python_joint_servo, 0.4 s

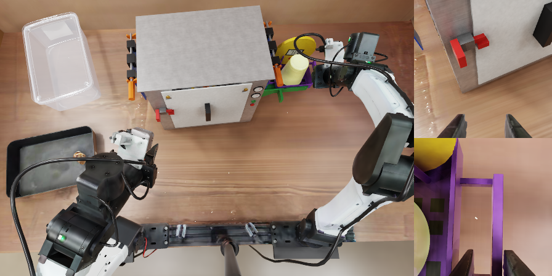R joints -13 113 82 -27 -11 -15, 483 -330 95, 53 6 -84, 9 -100 -2, 18. L joints -25 33 40 -43 -3 -1, 216 169 231, 76 -28 -58, -35 -94 -1, 26. Camera 64 30 783, 30 0 -96, -2 -100 -1
right.servo_j([-0.219, 1.978, 1.430, -0.477, -0.186, -0.261])
right.gripper.move(0.018)
left.servo_j([-0.444, 0.577, 0.697, -0.748, -0.059, -0.015])
left.gripper.move(0.026)

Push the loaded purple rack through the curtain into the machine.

right.servo_j([-0.314, 1.983, 1.598, -0.652, -0.348, -0.143])
right.gripper.move(0.019)
